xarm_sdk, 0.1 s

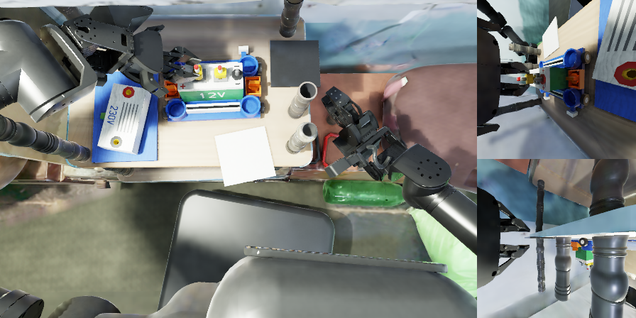R 450 -160 6, 76 65 0, 0 0 100, 28. L 444 165 140, 14 -73 -67, 99 13 6, 25. Camera 168 55 730, 16 1 -99, 5 -100 0
right.set_servo_cartesian([449.9, -160.4, 5.8, 89.9, 0.1, 130.4])
right.set_gripper_position(226)
left.set_servo_cartesian([443.9, 164.8, 140.0, 175.0, 47.6, 93.8])
left.set_gripper_position(201)

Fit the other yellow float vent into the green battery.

right.set_servo_cartesian([449.7, -160.2, 5.9, 89.9, 0.2, 130.4])
left.set_servo_cartesian([443.4, 165.7, 133.6, 175.1, 47.4, 93.9])
left.set_gripper_position(114)
